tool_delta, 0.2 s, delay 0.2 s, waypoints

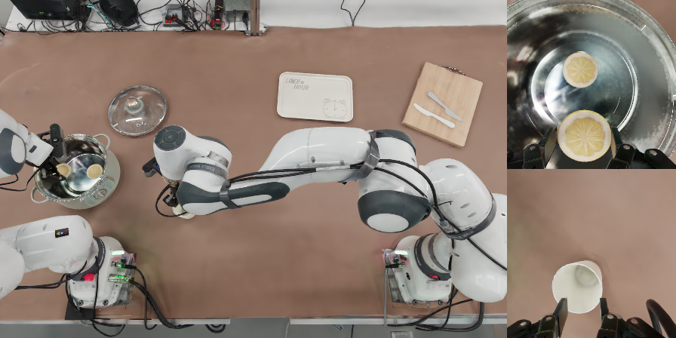R -222 933 258, -10 99 -12, 64 16 75, 36. L -650 935 353, 0 100 -3, 36 -2 -93, 59. Camera 1068, -1 93 36, 100 1 0

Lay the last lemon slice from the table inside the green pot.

R501500499501500500501 L493491540503501501471
